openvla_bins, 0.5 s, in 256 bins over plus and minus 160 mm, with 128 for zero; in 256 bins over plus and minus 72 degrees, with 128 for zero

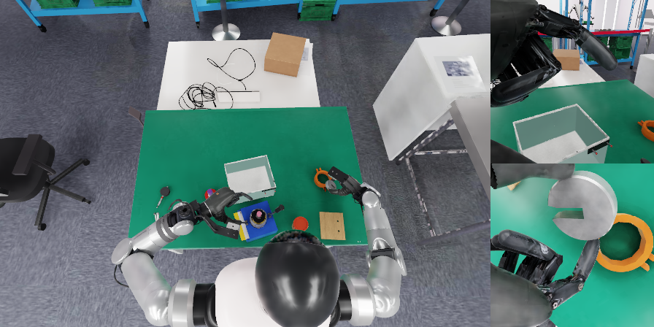R 415 104 1225, -63 35 69, 38 -63 67, 56, tips 36 121 126, 46 154 149, 30 99 79, 7 105 80, -18 110 73. L -5 166 917, 68 39 62, -43 90 -9, 81, tips 92 -95 126, 94 -159 139, 48 -91 76, 27 -99 79, 11 -103 74. Camera 1287, -2 -42 -91

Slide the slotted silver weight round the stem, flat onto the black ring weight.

52 140 56 120 74 124 31 128 128 128 128 128 128 128 128 128 128 128 128 128 128 128 150 116 88 186 125 143 224 128 129 128 128 127 128 128 128 128 128 128 128 128 128 128
